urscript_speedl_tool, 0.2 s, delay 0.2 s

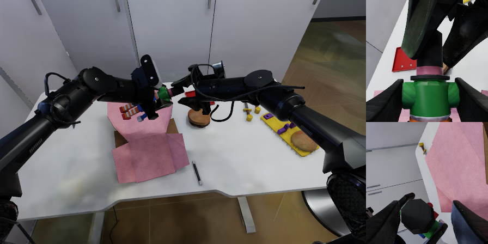R -10 360 427, -81 41 42, 33 91 -25, 50. L -55 366 417, 62 58 53, 35 41 -85, 49. Camera 607, 0 76 65, 100 0 0

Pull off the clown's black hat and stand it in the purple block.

speedl(in_tool([-0.003, 0.001, 0.000, 0.00, 0.00, 0.00]), a=5) # right
rq_move(127) # right
speedl(in_tool([0.000, 0.000, 0.000, 0.00, 0.00, 0.00]), a=5) # left
rq_move(238) # left
